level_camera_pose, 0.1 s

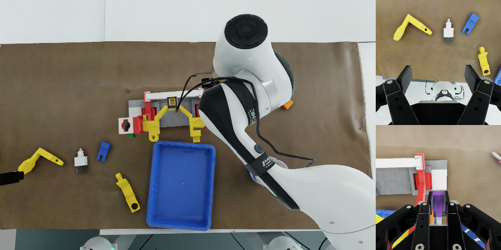R 107 652 195, 3 100 2, 100 -4 6, 22. L -482 550 -74, 0 100 0, 100 0 9, 81. Camera 858, 0 99 12, 100 0 0
R527663299503600502600496506022 L379638231500600500600500509081

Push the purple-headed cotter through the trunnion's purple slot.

R525664298500600500600500506000
